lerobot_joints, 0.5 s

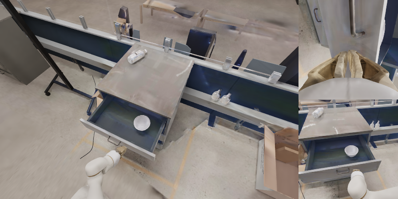R joints -14 15 67 132 -95 51 32, 495 -53 -163, 79 0 -62, 62 2 79, 0. Camera 391 -336 814, 46 32 -83, 57 -82 0
{"j1.pos": -14.1, "j2.pos": 14.8, "j3.pos": 67.4, "j4.pos": 132.5, "j5.pos": -95.3, "j6.pos": 50.7, "j7.pos": 32.3, "grip.pos": 0}

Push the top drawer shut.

{"j1.pos": -11.3, "j2.pos": 18.0, "j3.pos": 63.3, "j4.pos": 127.8, "j5.pos": -95.7, "j6.pos": 50.8, "j7.pos": 28.5, "grip.pos": 0}
